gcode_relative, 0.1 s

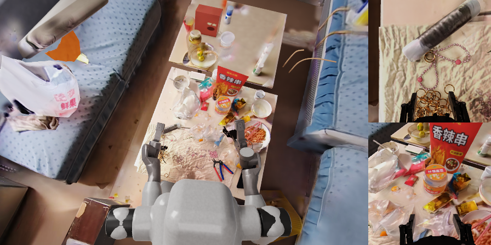R 463 -235 203, 80 12 -59, 15 -99 0, 70. L 392 192 55, 30 -5 -95, -21 -98 -2, 60. Camera 61 29 1389, 34 1 -94, -1 -100 -1

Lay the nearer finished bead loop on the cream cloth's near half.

T2 G91 G1 X0.7 Y0.8 Z-0.7 A0.0 B0.1 C0.6 S60.9
